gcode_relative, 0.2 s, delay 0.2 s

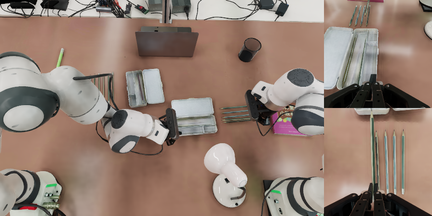R 329 -418 71, 1 -1 -100, 99 11 1, 6. L 251 -66 39, 9 -66 -74, -99 -13 0, 0. Camera -23 14 965, 39 0 -92, 3 -100 1

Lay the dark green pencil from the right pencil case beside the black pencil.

T1 G91 G1 X0.0 Y-3.8 Z-12.2 A0.0 B0.0 C0.0 S0.4
T2 G91 G1 X0.0 Y0.0 Z0.0 A0.0 B0.0 C0.0 S0.3
